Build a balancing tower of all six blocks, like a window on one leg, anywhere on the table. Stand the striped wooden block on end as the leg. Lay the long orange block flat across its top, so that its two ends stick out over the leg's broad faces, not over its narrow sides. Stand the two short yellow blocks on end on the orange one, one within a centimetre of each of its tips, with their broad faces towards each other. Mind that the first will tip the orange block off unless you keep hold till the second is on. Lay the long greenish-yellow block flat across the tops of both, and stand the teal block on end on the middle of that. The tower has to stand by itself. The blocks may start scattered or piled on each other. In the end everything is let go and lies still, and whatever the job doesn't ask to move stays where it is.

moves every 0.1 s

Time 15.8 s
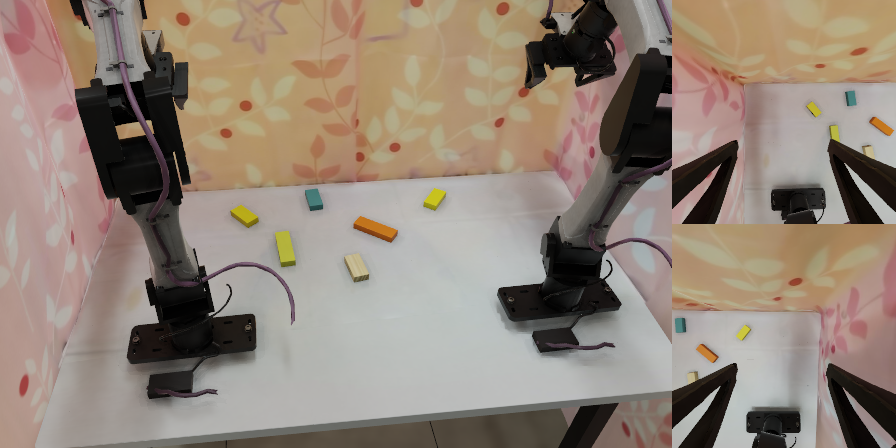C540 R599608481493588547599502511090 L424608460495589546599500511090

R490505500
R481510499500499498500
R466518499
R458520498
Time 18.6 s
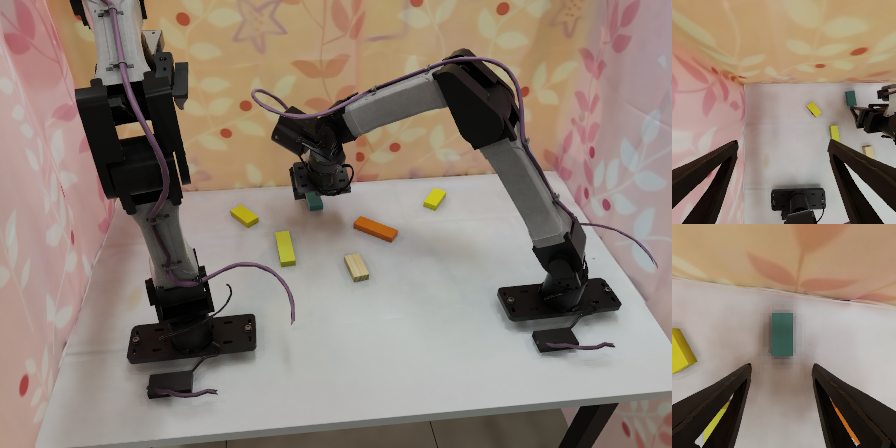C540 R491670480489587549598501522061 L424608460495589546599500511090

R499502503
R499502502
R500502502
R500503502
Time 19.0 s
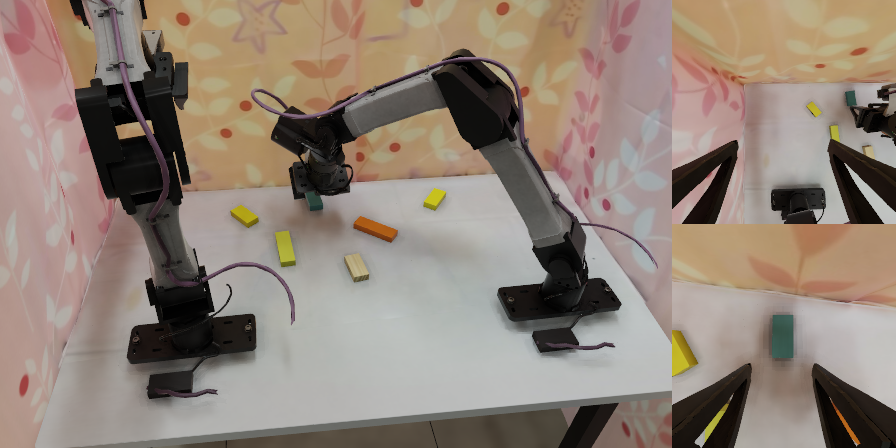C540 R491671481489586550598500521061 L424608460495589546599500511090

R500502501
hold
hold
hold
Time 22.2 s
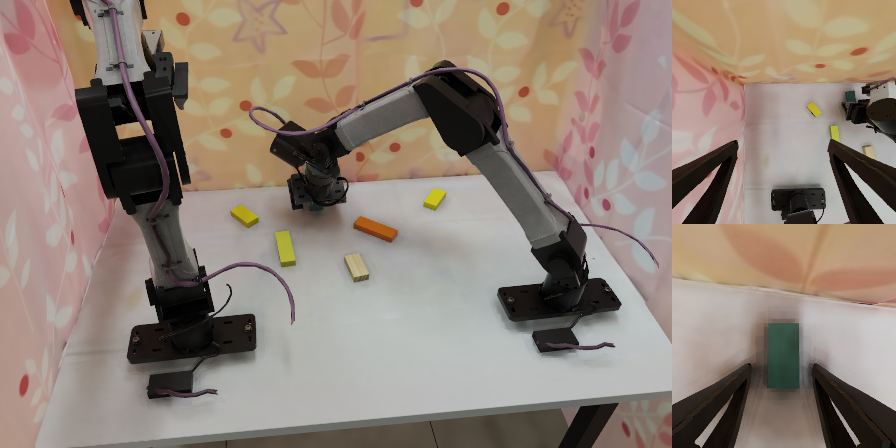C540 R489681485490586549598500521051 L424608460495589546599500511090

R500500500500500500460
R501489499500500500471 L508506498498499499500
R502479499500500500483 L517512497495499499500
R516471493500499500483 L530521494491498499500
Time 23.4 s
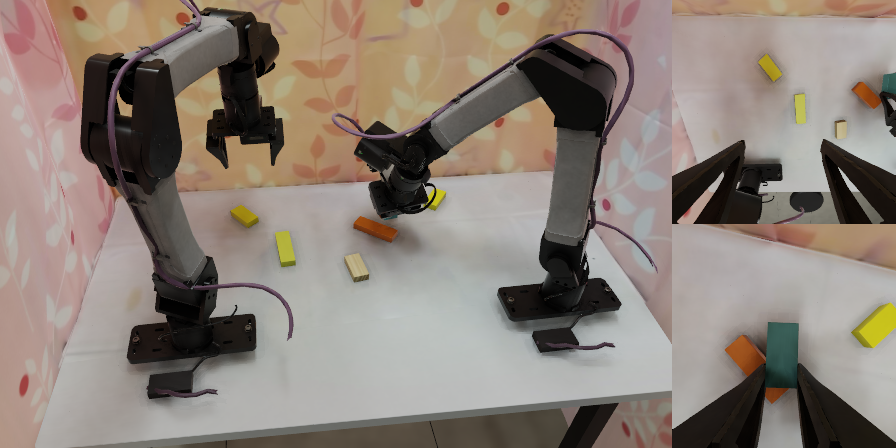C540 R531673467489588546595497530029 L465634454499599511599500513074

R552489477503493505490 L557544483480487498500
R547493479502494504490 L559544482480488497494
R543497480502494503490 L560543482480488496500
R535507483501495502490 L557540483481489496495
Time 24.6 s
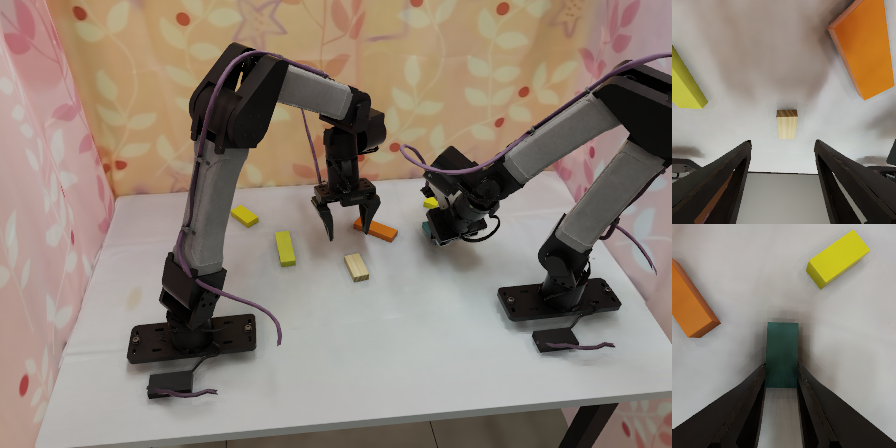C540 R553680457482587547593499537029 L507668445509595471596499528063

L507511492495497500500
R502501499 L502507492496498501500
R502501499 L499506490495499502500
R502501499 L497506488494499503500
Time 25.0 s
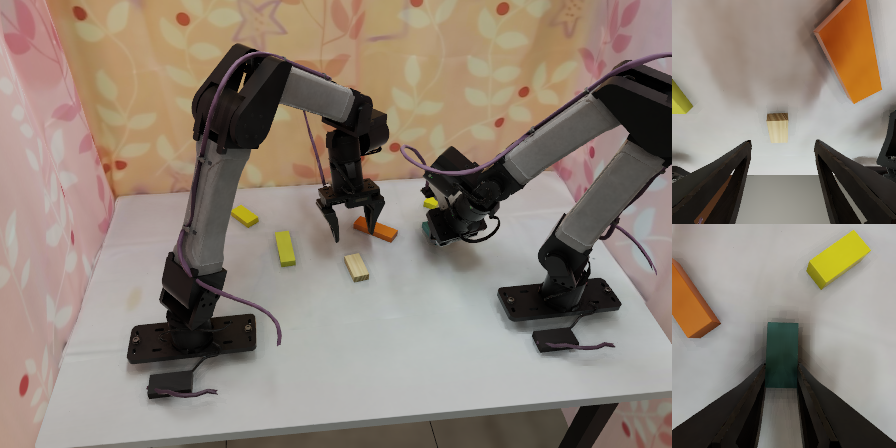C540 R553680457482586547593500537029 L509669446512595473595496530062

L496506488494499503500
L495506487494499504500
L495505487494500504500
L495504489494500503500
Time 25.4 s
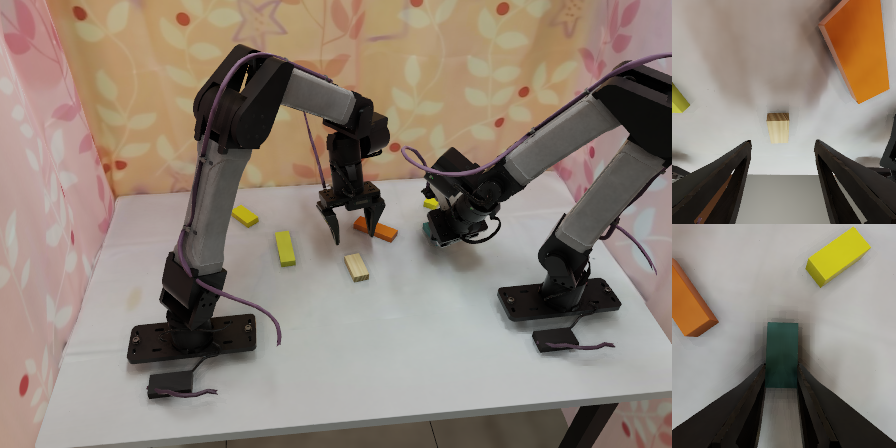C540 R553680457482586547593500537029 L509670445512595471595498530062

L495502491495500503500
L496500494497500502500
L497499497
L498499498
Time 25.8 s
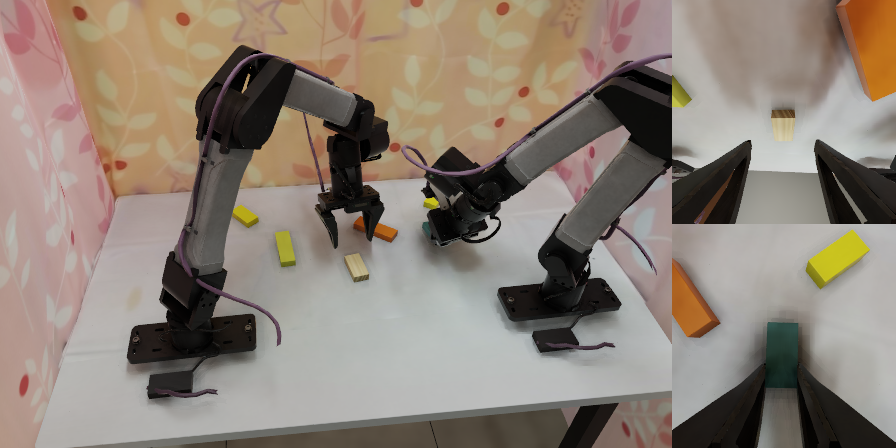C540 R553680457481586547593500537029 L508670443510594468595500530062

hold
hold
hold
hold
hold
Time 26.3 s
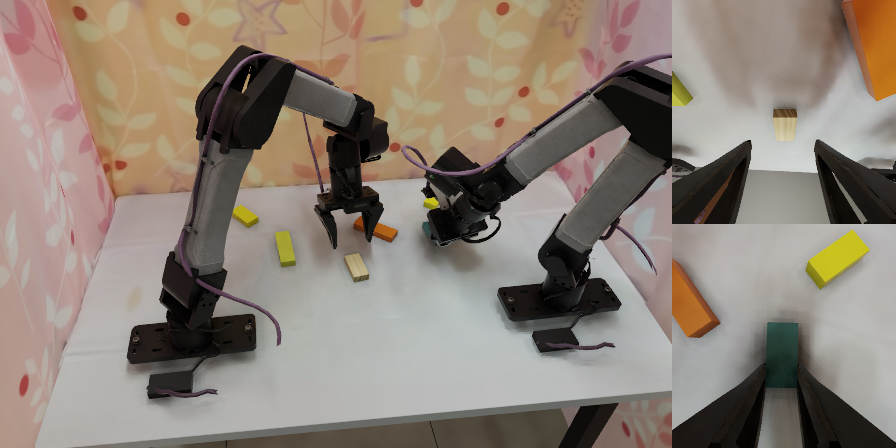C540 R553680457481586547593500537029 L508670443509594467595501530062

R500500499500500500532
R500500499500500500532
R501491498500500500523 L502505500
R502483496 L503510498
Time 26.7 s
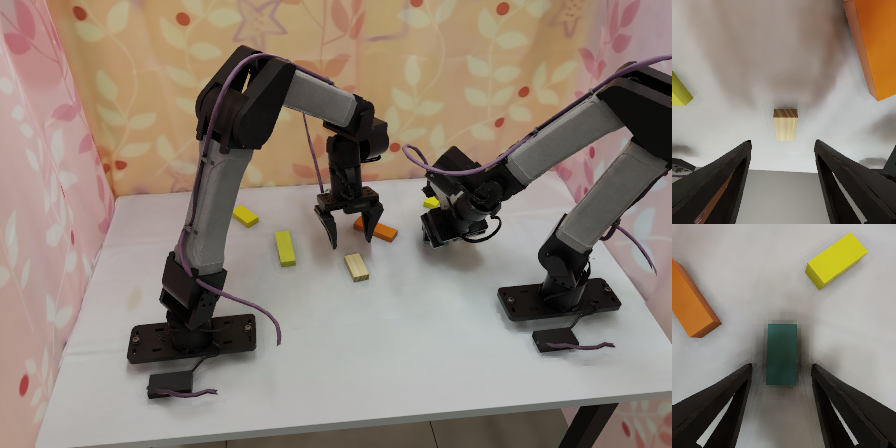C540 R553679457481586548593500537060 L508670442509594467595501530062

R503471494 L504517496
R503464493 L506522496
R503463493 L507523498
R506468493497500496500 L508522500
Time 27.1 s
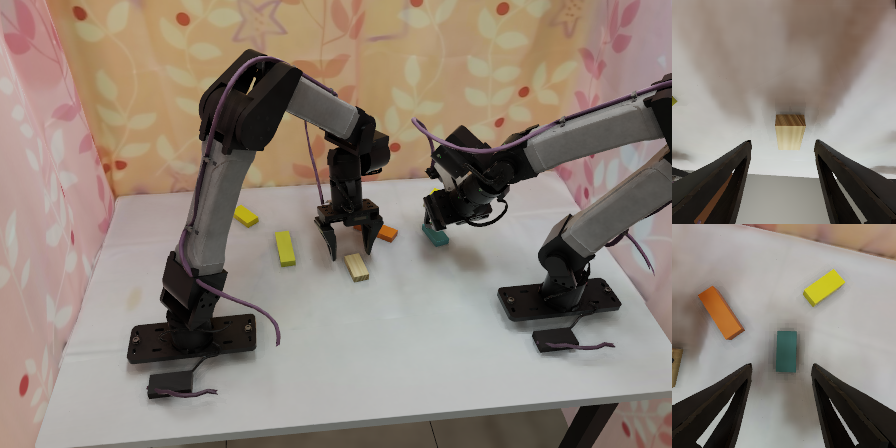C540 R552667456477584549592503538060 L508676439508594466596503529062

R509476493496501495500 L508517502
R508481494497501495500 L507513503
R507485495497501496500 L506508503
R505488496498501497500 L505506503
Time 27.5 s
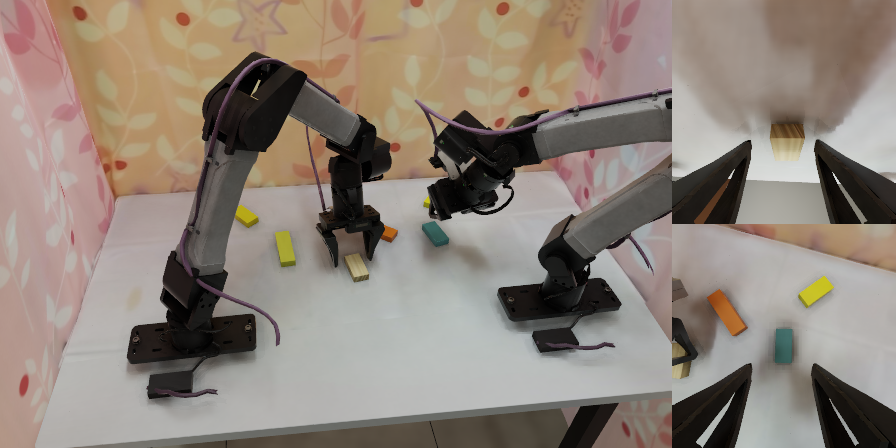C540 R554661455479585548593501538060 L509679439509594467595502530062

R503491497 L504505502
R501494498 L503504502
R500494499 L503504502
R498494500 L503504502
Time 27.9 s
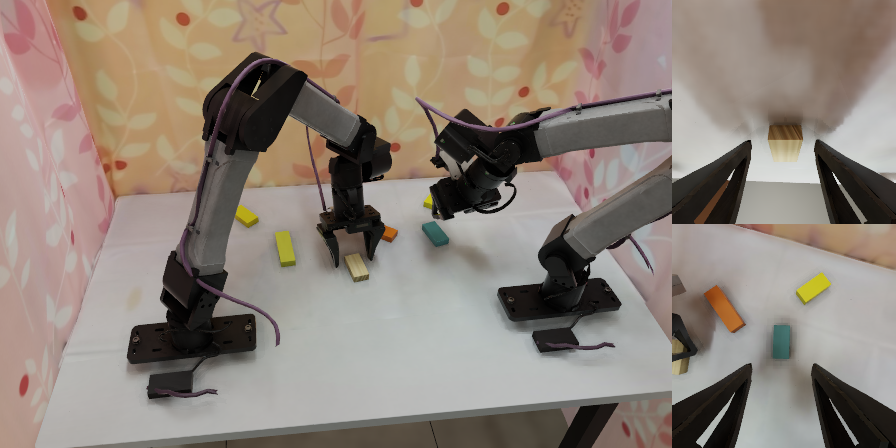C540 R555661454481586547593500538060 L509679439509594468595501530062

R498494501 L502503501
R497493501 L502502501
R498495501
R499497501
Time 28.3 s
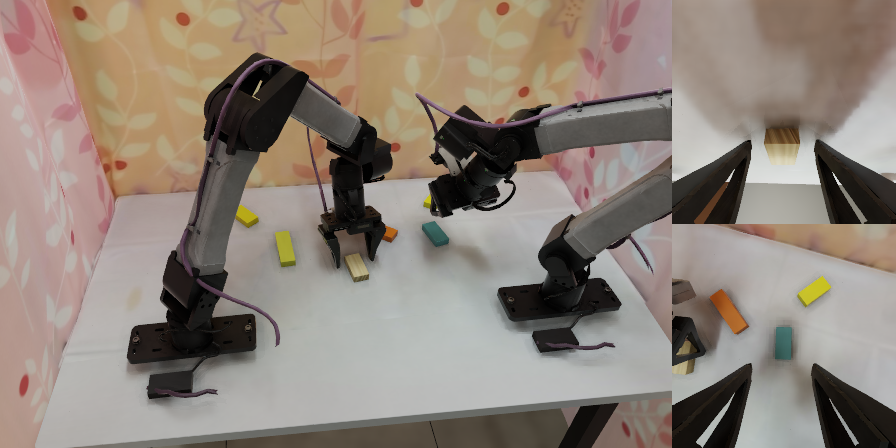C540 R554659455480586547593501538060 L509680440510594468595500530062

hold
hold
hold
hold
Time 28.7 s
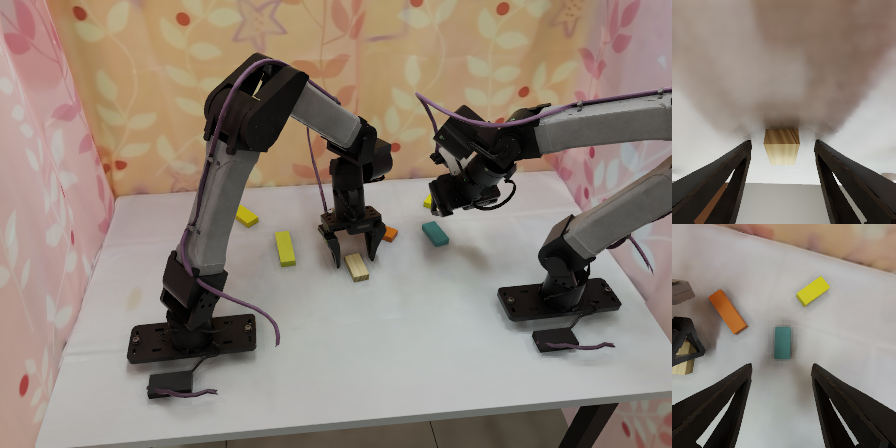C540 R554659455481586547593500537060 L510680440510594468595500530062

hold
hold
hold
L500500500500501500460
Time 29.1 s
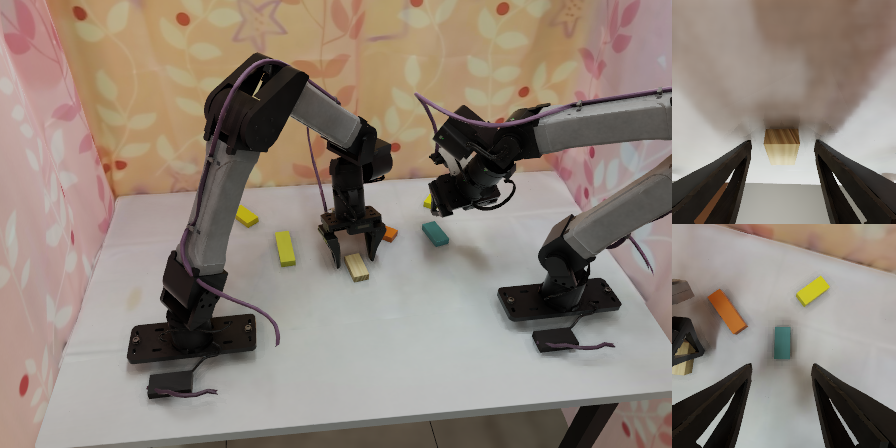C540 R554659455481586547593500537060 L510680440510594468595500530053

L500500500500501500460
L500489500500502500468
L499478501501503501483
L498469504509510502483
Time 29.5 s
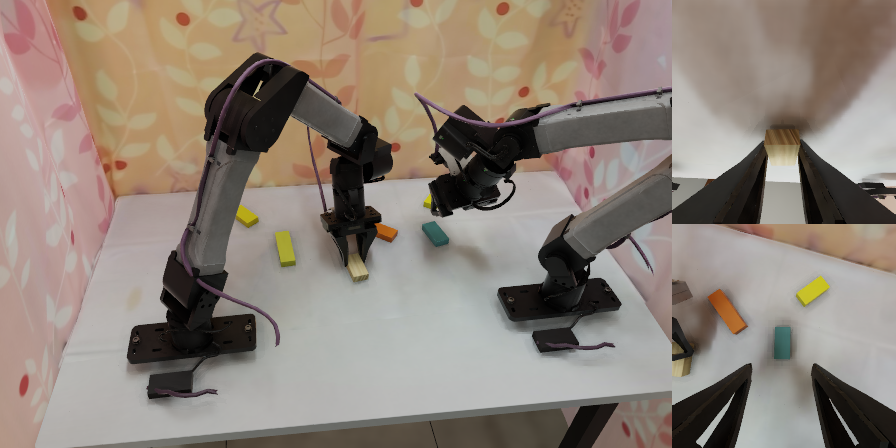C540 R554659455481586547593500537060 L509679439508594467596502529029

L497463509517518503483
L494465512526527502490
L492467517531532501490
L489475521535535499490
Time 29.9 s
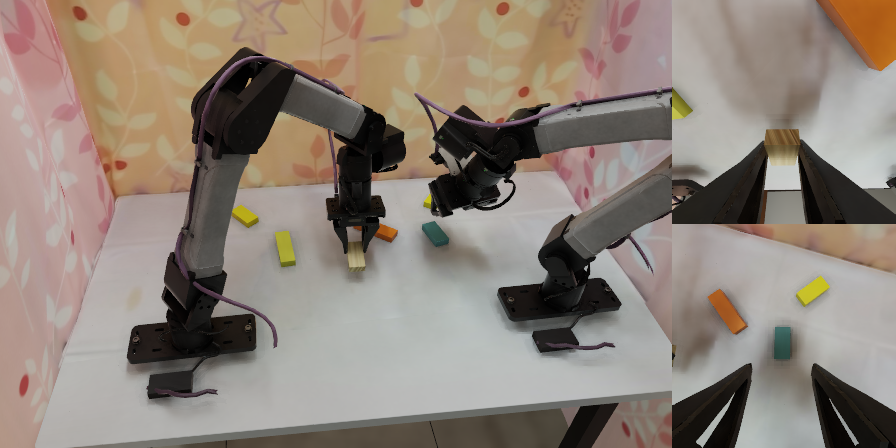C540 R554659455481586547593500537060 L509671439501599485600500505029

L488483524537537498490
L492486527539538494490
L498484531540538490490
L503480534540538484490
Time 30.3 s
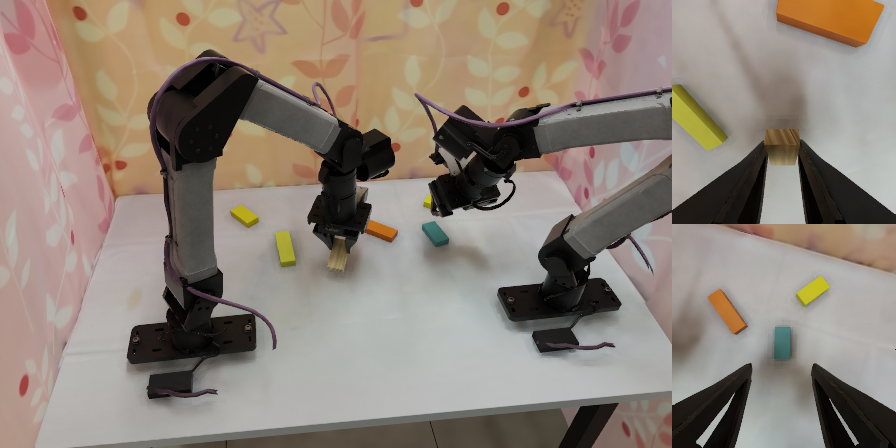C540 R554659455481586547593500537060 L503670440505599513595499469029

L508477536540539481490
L512475536539539477490
L514472537538539474490
L516470536536539470490
